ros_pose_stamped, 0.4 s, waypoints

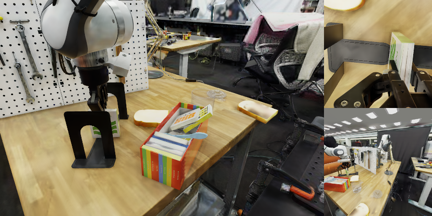R 631 323 88, 1 -3 -100, -77 63 -3, 21. Camera 132 528 392, 65 -59 -48, -68 -74 -1
pose: {position: {x: 0.6313, y: 0.3230, z: 0.0882}, orientation: {x: 0.429, y: -0.903, z: 0.016, w: 0.001}}
gripper: {position: 0.0214}

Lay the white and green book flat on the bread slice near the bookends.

pose: {position: {x: 0.6314, y: 0.3241, z: 0.0933}, orientation: {x: 0.437, y: -0.900, z: 0.000, w: -0.002}}
gripper: {position: 0.0004}
